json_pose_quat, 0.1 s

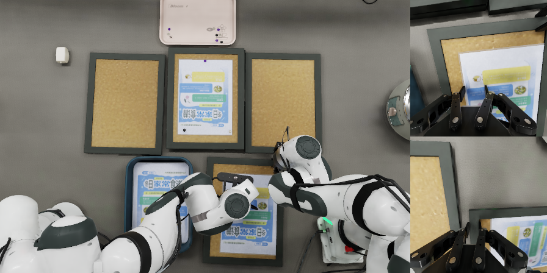R 221 -272 24, -11 5 -99, -99 6 11, 26. L 82 -99 23, -5 -2 -100, -13 -99 3, 55. Camera 209 -1 1267, 9 0 -100, 0 -100 0
{"right": {"position": [0.221, -0.272, 0.024], "rotation": [0.022, 0.684, -0.727, -0.056], "gripper": 0.026}, "left": {"position": [0.082, -0.099, 0.023], "rotation": [0.012, 0.997, -0.067, -0.022], "gripper": 0.055}}

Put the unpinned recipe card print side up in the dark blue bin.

{"right": {"position": [0.222, -0.273, 0.025], "rotation": [0.021, 0.684, -0.727, -0.056], "gripper": 0.000}, "left": {"position": [0.083, -0.113, 0.051], "rotation": [0.057, 0.996, -0.069, 0.019]}}
